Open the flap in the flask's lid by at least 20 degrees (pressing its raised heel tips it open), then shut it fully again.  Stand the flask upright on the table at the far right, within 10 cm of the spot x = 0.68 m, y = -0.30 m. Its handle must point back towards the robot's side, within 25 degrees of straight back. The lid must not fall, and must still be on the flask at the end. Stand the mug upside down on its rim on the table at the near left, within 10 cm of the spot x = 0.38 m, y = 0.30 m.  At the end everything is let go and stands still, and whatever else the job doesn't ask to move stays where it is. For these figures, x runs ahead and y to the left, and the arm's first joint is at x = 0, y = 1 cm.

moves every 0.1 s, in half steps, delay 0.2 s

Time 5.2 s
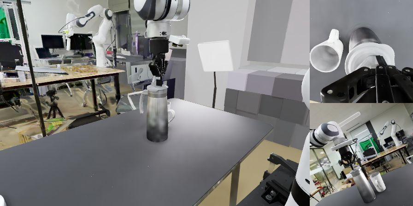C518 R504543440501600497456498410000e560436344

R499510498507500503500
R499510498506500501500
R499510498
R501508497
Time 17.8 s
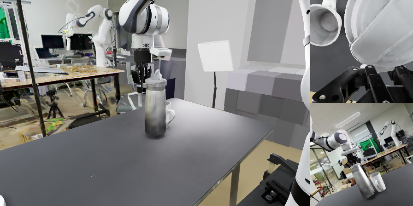C518 R486553454496600494455492411026e549448361

R510480489
R507490493
R506500494
R505508497
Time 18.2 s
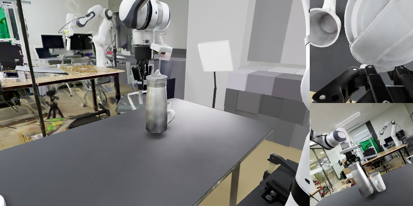C518 R487549452496600493455492411026e550447360

R505510497
R502506499
hold
R499500506
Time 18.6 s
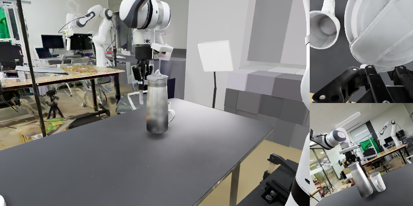C518 R488549451497600492455491411026e550446359

R499498506
R499498506
R499498506
R498500504
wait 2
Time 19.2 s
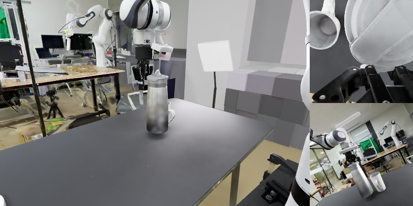C518 R488549451496600492455492411026e550446359

hold
hold
hold
hold
